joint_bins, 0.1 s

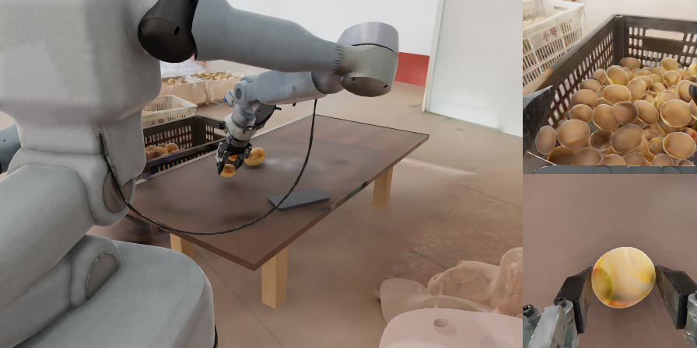R joints -20 15 -43 123 69 -41 5, 375 -175 40, 34 37 -86, 71 -71 -3, 48. L joints 79 -77 -33 -115 -10 25 5, 538 225 113, 95 -12 -28, -13 -99 -3, 101. Camera -730 -544 514, 90 22 -39, 23 -97 0

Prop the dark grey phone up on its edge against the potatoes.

139 136 120 122 137 128 135 11 128 128 128 128 128 128 128 255
